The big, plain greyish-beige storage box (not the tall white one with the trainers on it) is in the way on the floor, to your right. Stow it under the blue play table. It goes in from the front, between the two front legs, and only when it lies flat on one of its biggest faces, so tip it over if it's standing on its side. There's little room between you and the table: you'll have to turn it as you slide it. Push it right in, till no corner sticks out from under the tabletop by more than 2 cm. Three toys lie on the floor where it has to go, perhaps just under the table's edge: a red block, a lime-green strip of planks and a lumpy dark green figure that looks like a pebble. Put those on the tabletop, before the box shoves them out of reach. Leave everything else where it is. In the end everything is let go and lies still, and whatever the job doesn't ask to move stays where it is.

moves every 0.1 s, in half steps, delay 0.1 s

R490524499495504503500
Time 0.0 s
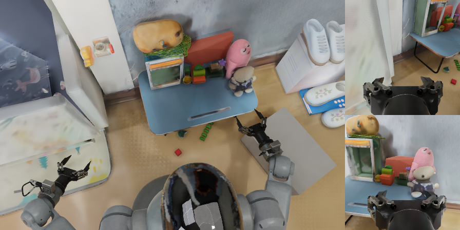C570 R584786356465525590593496537097e587773200 L392791304524559577596499471097e435766182

R480548499488506505500
R464570488472504517500e524490496
R461580483460502526500e548488507
R451592481452502518493
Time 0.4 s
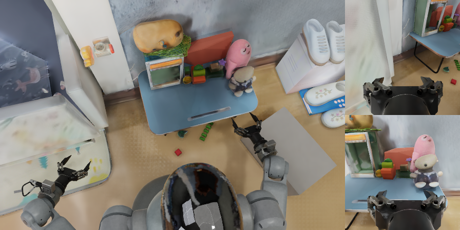C570 R579797354466535587594510533097e588773200 L392791304524559577596499471097e435766182

R448596486449508511493
R438592485452518508490
R436594483455524504493e649454553
R435616464455534498490e578486548
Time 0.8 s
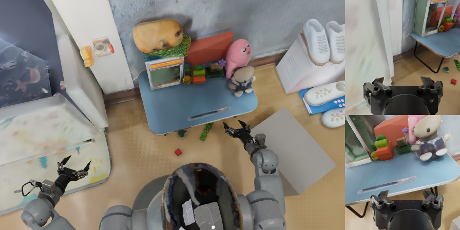C570 R571814353470558576595528516088e595773205 L392791304524559577596499471097e435766182

R433624457457544497493e472530534
R421618462468550495492
R414606474479550492495e357562521
R406604493485536486500e383550549
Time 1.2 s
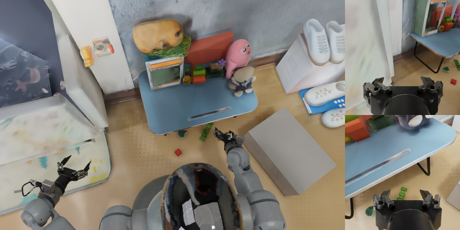C570 R563835348498575566595522478078e592777213 L392791304524559577596499471097e435766182

R411608507487522478500
R426616519487514480500
R444622524486508484500e452526595
R477600525491504489500e492516583
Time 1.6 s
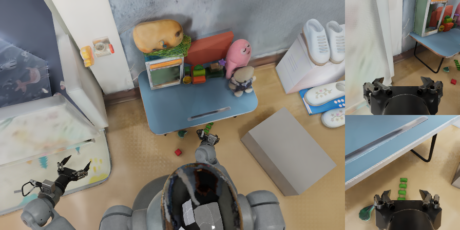C570 R549856351520578559592506461076e572785225 L392791304524559577596499471097e435766182

R495578517493500494500
R506542508
R502514501e508500515
Re508500508
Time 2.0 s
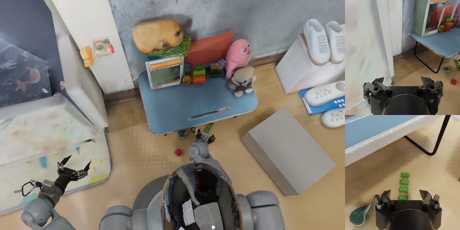C570 R547869354524580556591501459076e571787236 L392791304524559577596499471097e435766182

hold
hold
hold
R502516507
R503530511
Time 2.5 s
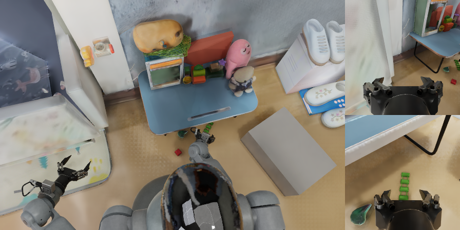C570 R547869354524580556591501459076e572787236 L392791304524559577596499471097e435766182

R508552517
R510570523e523500560
R513566520e526498563
R518556517
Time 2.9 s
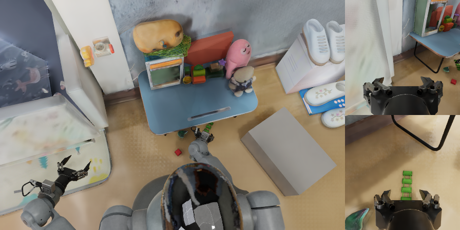C570 R548879359523580556591503459076e573787244 L392791304524559577596499471097e435766182

R511540507
R504524501
R498510499500502500460e515496521
R498502501500502500460e516496517
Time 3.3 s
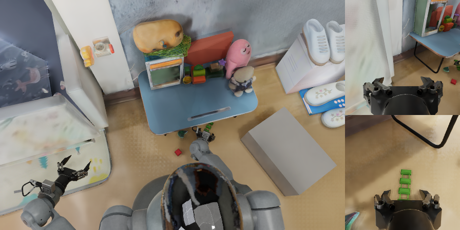C570 R550886361524580555591501458070e574787250 L392791304524559577596499471097e435766182

R501498502501498498460
R502502499498498499460
R501502498498500499466
R501502498500500500469
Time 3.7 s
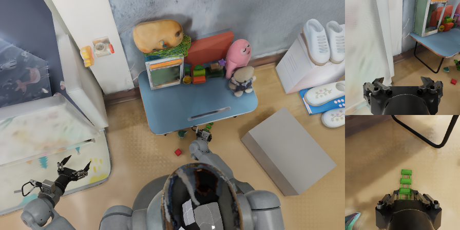C570 R550886362524580555591501459032e576787252 L392791304524559577596499471097e435766182

R499502498500500500469
R499502498500500500469
R498488491499496502490
R495474486499494502490
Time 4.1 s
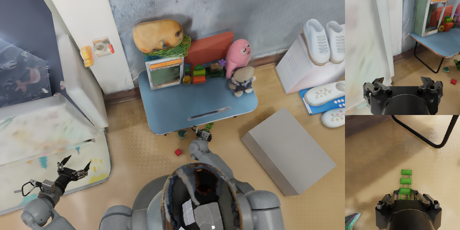C570 R550886362524580556591501459032e576787252 L392791304524559577596499471097e435766182

R498452479503488505490
R495438472504482509490e583484460
R503446472502482509490e585480469
R507456483505484505490
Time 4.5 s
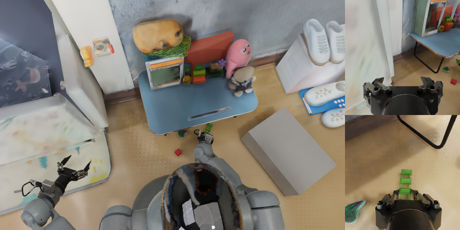C570 R549878355515581557594506467032e587785245 L392791304524559577596499471097e435766182

R502476492503492503490
R501492498
R497494503
R499494504
